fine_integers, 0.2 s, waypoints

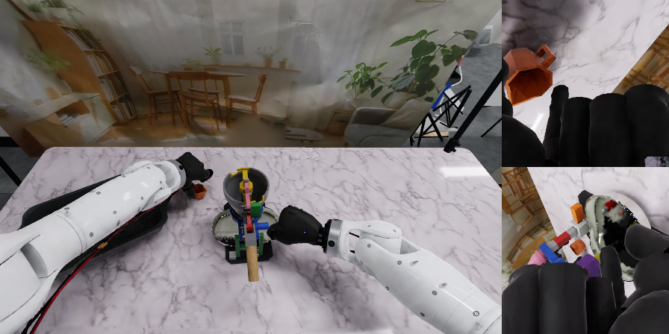R 460 -97 69, 33 19 -92, -40 -86 -33, 18, tips -14 -134 184, 0 -163 191, -24 -135 99, -2 -129 88, 10 -129 84. L 627 166 43, 0 0 -100, 95 -30 0, 52, tips -29 122 202, -13 185 197, -23 135 90, -9 132 79, 7 126 76. Camera 96 -11 705, 68 0 -73, 0 -100 1
46019,-9669,6854,-27603,6593,-4138,1836,-1426,-13401,18425,32,-16261,19141,-2377,-13481,9868,-243,-12913,8830,1035,-12874,8423,62740,16558,4282,25299,18572,15,5199,-2899,12200,20227,-1340,18516,19709,-2262,13459,8969,-946,13212,7924,682,12587,7580

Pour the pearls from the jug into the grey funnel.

46029,-9656,6862,-27605,6597,-4151,2160,-1398,-13423,18413,48,-16226,19119,-2377,-13482,9867,-250,-12919,8823,1036,-12873,8425,62747,16798,3193,25322,18544,-20,5574,-2873,12221,20224,-1319,18489,19699,-2263,13460,8968,-949,13215,7922,680,12588,7579
